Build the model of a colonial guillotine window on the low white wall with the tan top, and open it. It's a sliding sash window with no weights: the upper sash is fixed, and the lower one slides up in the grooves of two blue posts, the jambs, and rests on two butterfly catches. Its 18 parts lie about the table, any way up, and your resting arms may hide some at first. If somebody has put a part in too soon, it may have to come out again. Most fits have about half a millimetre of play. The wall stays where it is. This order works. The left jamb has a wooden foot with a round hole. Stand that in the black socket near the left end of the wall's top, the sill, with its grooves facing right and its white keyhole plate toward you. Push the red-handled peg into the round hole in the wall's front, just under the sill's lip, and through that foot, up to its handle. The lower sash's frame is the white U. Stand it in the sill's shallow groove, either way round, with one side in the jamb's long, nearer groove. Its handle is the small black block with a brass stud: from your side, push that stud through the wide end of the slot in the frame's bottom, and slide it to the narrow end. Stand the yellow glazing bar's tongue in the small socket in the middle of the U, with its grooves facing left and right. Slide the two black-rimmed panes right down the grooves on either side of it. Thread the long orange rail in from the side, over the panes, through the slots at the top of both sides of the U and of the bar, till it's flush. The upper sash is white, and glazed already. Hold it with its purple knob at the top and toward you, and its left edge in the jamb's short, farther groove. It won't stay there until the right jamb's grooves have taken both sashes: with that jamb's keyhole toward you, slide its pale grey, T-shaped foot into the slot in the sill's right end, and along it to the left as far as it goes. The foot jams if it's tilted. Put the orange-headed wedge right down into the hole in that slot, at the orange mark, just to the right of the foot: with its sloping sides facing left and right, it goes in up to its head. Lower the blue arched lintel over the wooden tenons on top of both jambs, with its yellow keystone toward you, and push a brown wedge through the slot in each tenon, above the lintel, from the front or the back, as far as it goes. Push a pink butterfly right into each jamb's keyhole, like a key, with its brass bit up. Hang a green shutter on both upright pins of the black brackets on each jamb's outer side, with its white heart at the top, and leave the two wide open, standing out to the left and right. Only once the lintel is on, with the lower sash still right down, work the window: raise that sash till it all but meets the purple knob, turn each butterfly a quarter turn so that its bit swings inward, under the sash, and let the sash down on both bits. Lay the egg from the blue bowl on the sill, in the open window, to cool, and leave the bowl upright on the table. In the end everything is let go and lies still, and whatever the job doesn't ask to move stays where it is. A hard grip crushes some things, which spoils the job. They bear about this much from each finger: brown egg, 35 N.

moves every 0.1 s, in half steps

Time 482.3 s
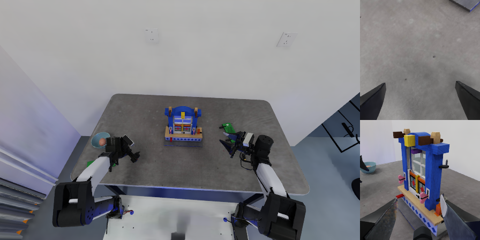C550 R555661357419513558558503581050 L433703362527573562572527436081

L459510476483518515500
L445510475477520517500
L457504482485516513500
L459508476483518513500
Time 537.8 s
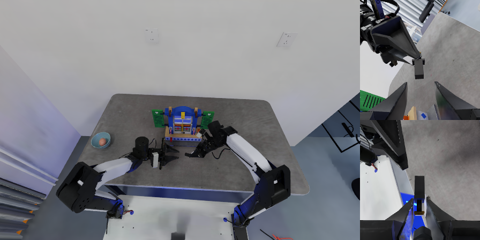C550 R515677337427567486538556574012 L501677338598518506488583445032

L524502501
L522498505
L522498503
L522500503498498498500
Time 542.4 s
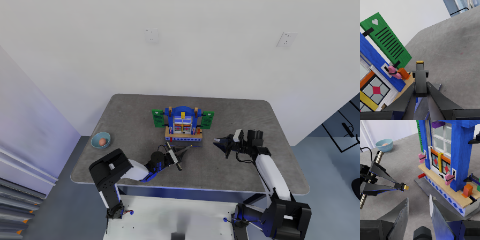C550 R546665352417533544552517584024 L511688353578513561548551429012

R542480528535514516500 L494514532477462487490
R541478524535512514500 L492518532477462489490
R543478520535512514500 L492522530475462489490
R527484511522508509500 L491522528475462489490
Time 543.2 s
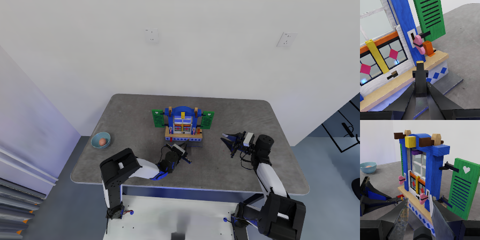C550 R555661356419512557558502582024 L510694364546525585582524449012

R500506500 L489524525477462489490
L489524525475462489490
L489526525475460489490
L489528525478460491490
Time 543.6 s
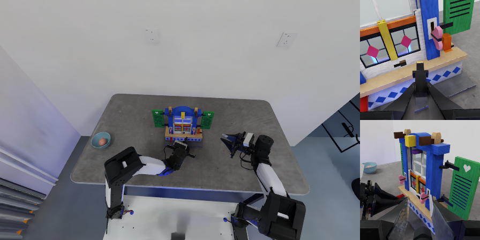C550 R555661356419512557558503582024 L510697369528535590593512466012

L489528523478462491490
L487526523478462491490
L487524521479464491490
L485520513486472495490
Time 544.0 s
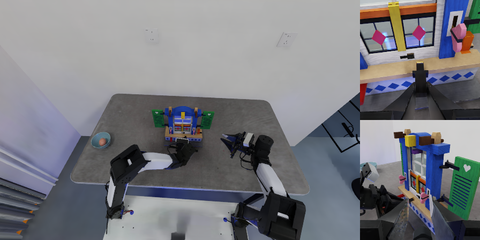C550 R555661356419512557558503581024 L510700373513544589599503484012

L487514513492482498490
L489508515496488500490
L491504517498490500490
L493506516498492502490
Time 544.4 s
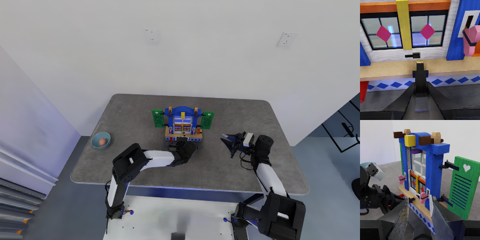C550 R555661356419512557558503581024 L509701376507548587600500491012

L495506516498492502490
L495506514498492502490
L494504508498494502490
L494504504
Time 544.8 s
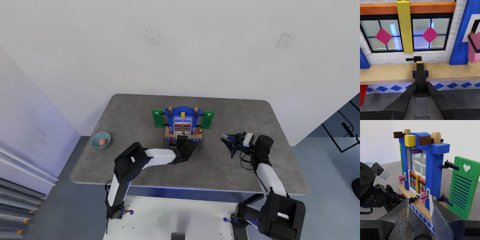C550 R555661356419512557558503581024 L509702378505550587600500494012

L494504502
L494504500
L496504500
L496502500
L496502500
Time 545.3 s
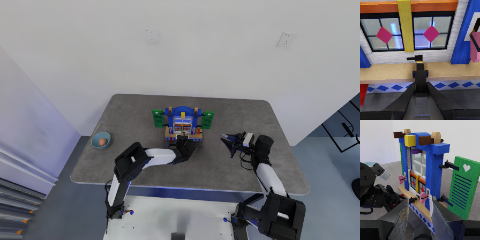C550 R555661356419512557558503581024 L508702378504550586600501494012

hold
hold
hold
hold
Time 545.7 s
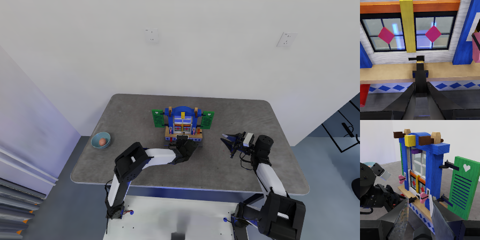C550 R555661356419512557558503581024 L508702378503550587600501495012

hold
L502500502
L502500504
L500500506
L500500508
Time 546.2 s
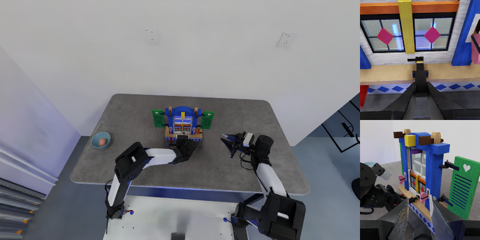C550 R555661356419512557558503581024 L508702379503549587600501496013

L501500512
L501502512
L501502510
L501502510
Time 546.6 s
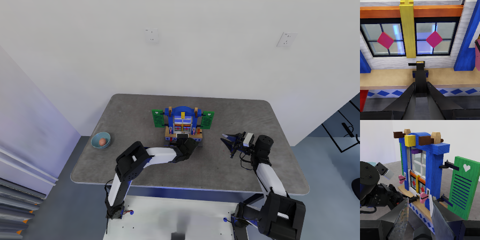C550 R555661356419512557558503581024 L508702381503549587600501496013

L502502506
L500500504
hold
hold
L500500508
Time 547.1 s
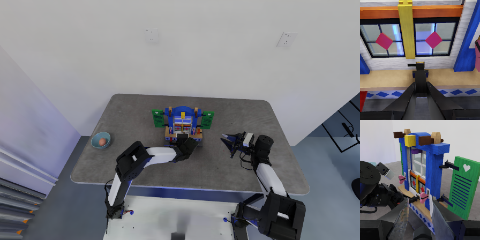C550 R555661356419512557558503581024 L508702381503550587600501496013

L501500512
L501500514
L501500514
L501500512
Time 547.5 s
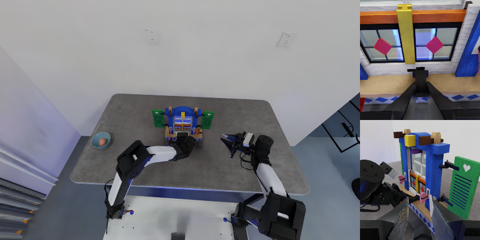C550 R555661356419512557558503581024 L508702384503550587600501496013

L501500512
L500500508
hold
hold
hold
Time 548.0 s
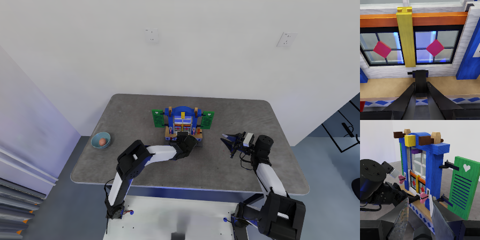C550 R555661356419512557558503581024 L508702384503550587600501496013

hold
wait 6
L500496500
L498494500
L496496500
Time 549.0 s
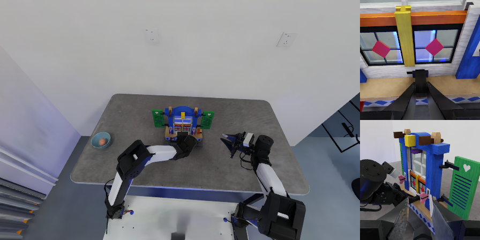C550 R555661356419512557558503581024 L508702384503550587600502495013

L494496500
L494496500
L494498500
L494500500
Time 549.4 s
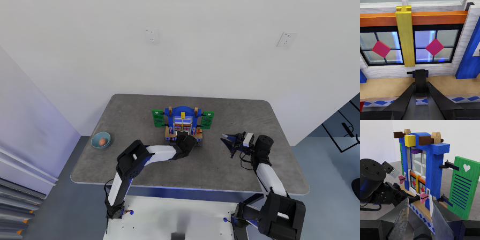C550 R555661356419512557558503581024 L508702384504550586600501494013

L494500500
L494502500
L494502500
L492502500
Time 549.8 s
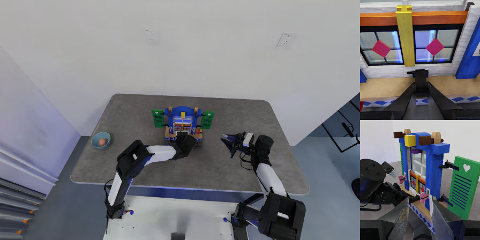C550 R555661356419512557558503581024 L508703384505550587600500494013

L490500501
L488500501
L488498501
L488498501
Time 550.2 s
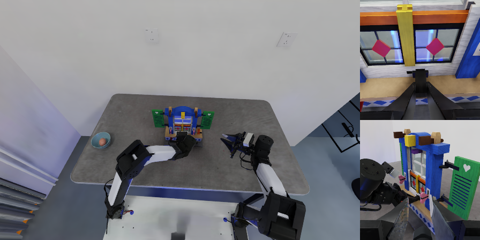C550 R555661356419512557558503581024 L508703384506550586600500494013

L488498501
L488498501
L488498501
L490496501
L490498501
L490498501
L490498501
L490498501
L490498501
L490498501
L492498500
L492498500
L492498500
L492498500
L492498502
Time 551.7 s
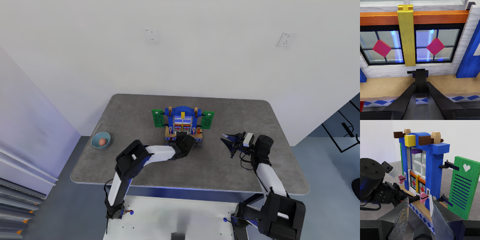C550 R555661356419512557558503581024 L507702384503550587600501495013

L492500502
L514502499498506496490
L512502499498506496490
L506502500498506496490
L500500500498506496490
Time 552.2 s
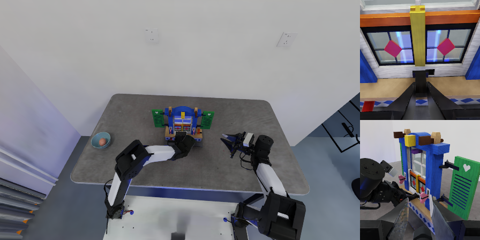C550 R555661356419512557558503581024 L505702385501549587600503497013

L498500500498504496490
hold
hold
hold
hold
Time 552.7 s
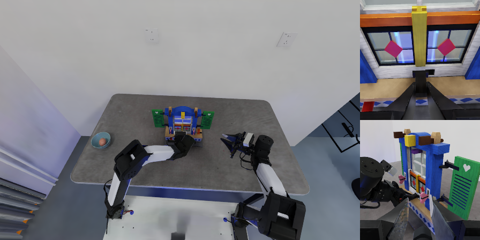C550 R555661356419512557558503581024 L505702385503550587600501495013

hold
hold
hold
L498484498
L498466498
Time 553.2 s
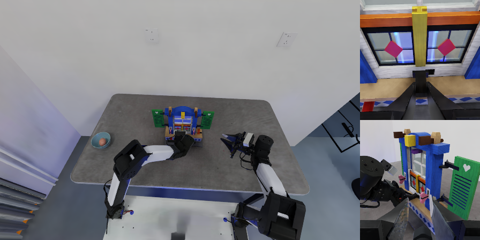C550 R555661356419512557558503581024 L505702384504551586600501495013

L498452498
L498442498
L498440498506496502490
L498440498506496502490
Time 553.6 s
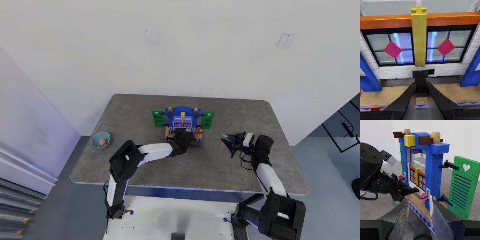C550 R555661356419512557558503581024 L505695384505553585600501493013

L498436498506496502490
L498430498506496500490
L498434498508496500490
L498446500508496500490
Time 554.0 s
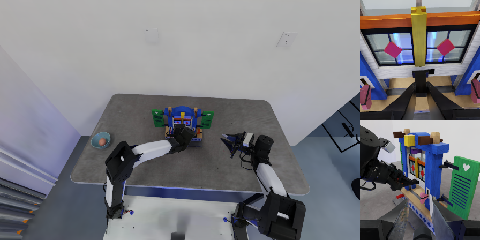C550 R555661356419512557558503581024 L505687384505552585600501493013

L500468500506496502490
L500480500
L500484500
L500484500
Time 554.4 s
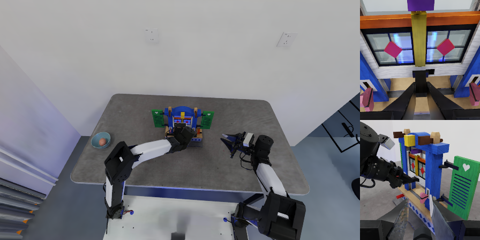C550 R555661356419512557558503581024 L505685384505552586600501494013

L500484500
L500488500
L500492500
L500494500
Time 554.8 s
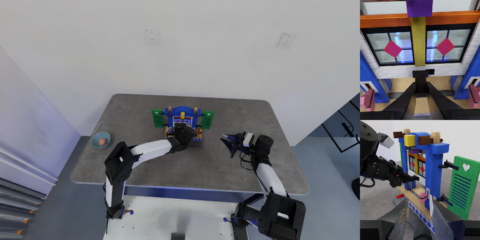C550 R555661356419512557558503581024 L505684384504551586600502495013

L500496500
L500496500
hold
hold
hold
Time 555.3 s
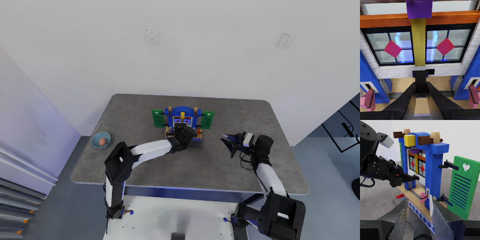C550 R555661356419512557558503581024 L505683384503550586600502495013

R480520497504514494476
R460540494507528488476
R474526499507524490490
R478522501510528491500
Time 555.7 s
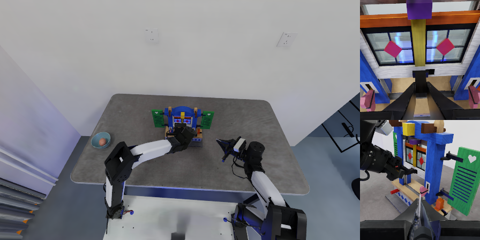C550 R548668355427515567567497574000 L505683384503550587600502495013

R466534496511534489500
R458542494513540489500
R464540498515544489500
R466538498515546489500
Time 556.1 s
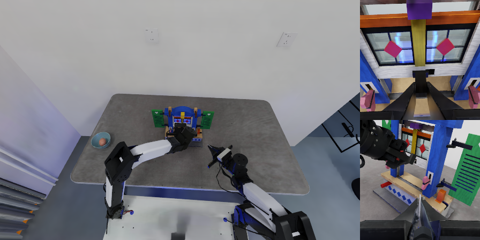C550 R538678351444517581580486558000 L505683384503550587600502495013

R468534498515546489500
R468532496517546489500
R468528494519546489500
R470524492520546491500
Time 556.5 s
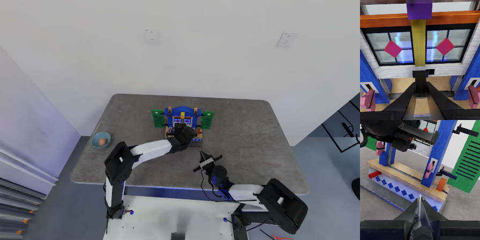C550 R529688349467515593590474536000 L505683384503550587600502495013

R469522490520546491500
R465522490518544493500
R463528490518544491500
R482516493512530495500
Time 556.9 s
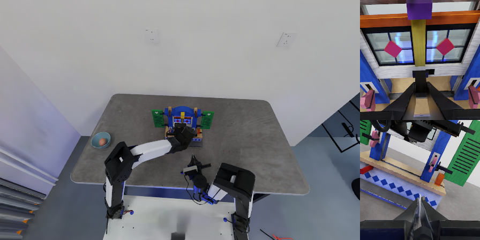C550 R520694347491507599593464510000 L505683384503550587600502495013

R479506513510520495500
R462502534510518493500
R448508539507516490500
R452504545507514490500
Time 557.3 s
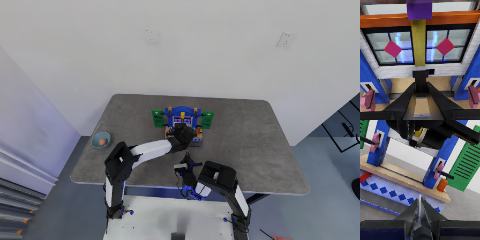C550 R511695353502500600592461498000 L505683384503550587600502495013

R455500548507512488500
R455496552507510488500
R472498534503508490500
R472502536503508490500
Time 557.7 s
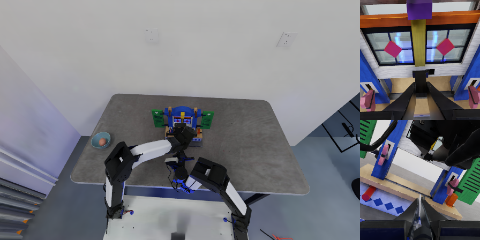C550 R503694362508495600590458491000 L505683384503550587600502495013

R466502542503508490500
R464502542503506490500
R470504534503506490500
R483506521502504492500
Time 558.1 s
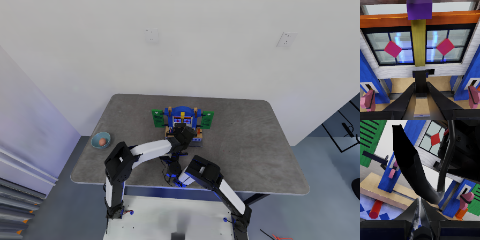C550 R496694369512492599588454486000 L505683384503550587600502495013

R487506517500504492500
R487502519500504494500
R487506519500504494500
R489508517500504494500
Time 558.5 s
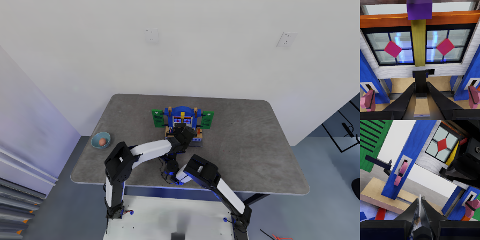C550 R493693372513490599587453484000 L505683384503550587600502495013

R491508513500502494500
R493508512500502494500
R493508512500502494500
R493508512500504494500
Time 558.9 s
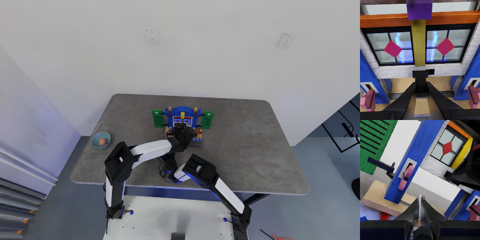C550 R491693374514489598586452482000 L505683384503550587600502495013

R495508510
R500508506
R502508502
R502508502
R502508502
R502508502
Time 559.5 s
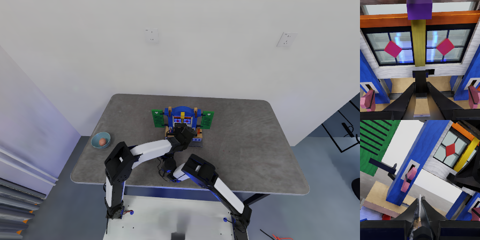C550 R491693375515489598585451482000 L505683384503550587600502495013

R502506500
R500504500
hold
hold
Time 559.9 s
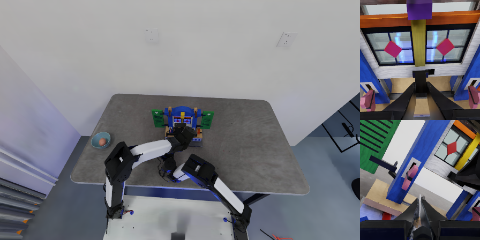C550 R491694375515489598585450482000 L505683384503550587600502495013

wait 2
R503500512
R505498524500498498500
R506498530
R500496530502496498500
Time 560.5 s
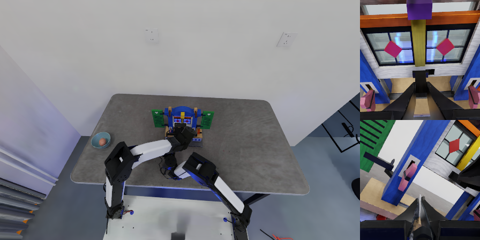C550 R492694379516490598584448481000 L505683384503550587600502495013

R495496526
R493498526
R489500515
R486502505
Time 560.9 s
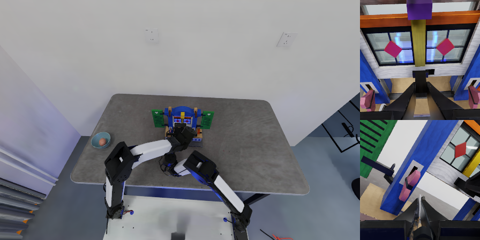C550 R492693383515489598583448481000 L505683384503550587600502495013

R484506501
R484508499
R486506499
R486504499
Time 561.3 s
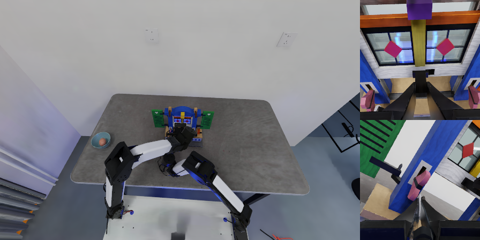C550 R489695383514489598584448482000 L505683384503550587600502495013

R486502499
R484500499
R484500499
R486498499
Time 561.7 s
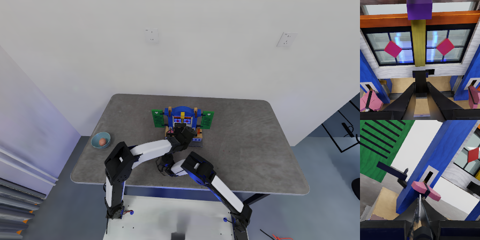C550 R486695384514489598584449483000 L505683384503550587600502495013

R486498499
R486496499
R486496499
R488496499
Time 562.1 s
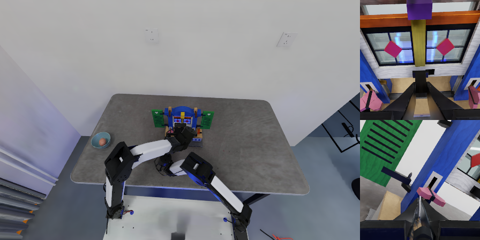C550 R484694384514489598584449482000 L505683384503550587600502495013

R492498498
R496500498
R498504492
R497506486
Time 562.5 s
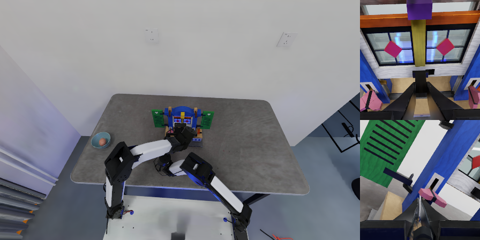C550 R483694383514489598584449483000 L505683384503550587600502495013

R497504488
R499502488
R501500486
R499500484
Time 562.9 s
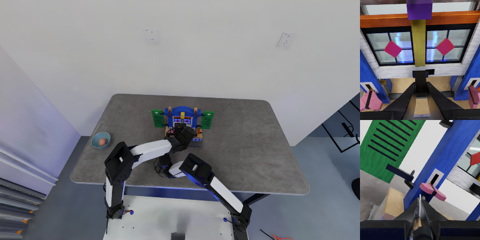C550 R483695381513489598584448483000 L505683384503550587600502495013

R499498490
R500496496
R502496498
R502496498
R502496498
